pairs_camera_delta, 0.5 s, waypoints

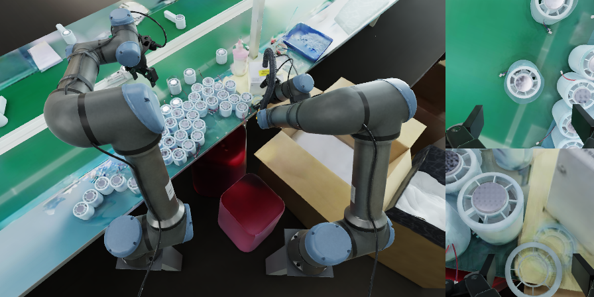R 176 -225 1261, -45 8 89, 61 -69 38, 77. L -338 -287 1129, 0 48 88, 89 40 -22, 87. Camera 1019, 0 -48 -88

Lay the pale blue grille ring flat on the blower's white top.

R: position x=+0 y=+2 z=+4 rotation rx=+0.0 ry=+0.1 rz=+0.0 grip=-40 | L: position x=+0 y=+0 z=+0 rotation rx=-0.2 ry=-0.1 rz=+0.1
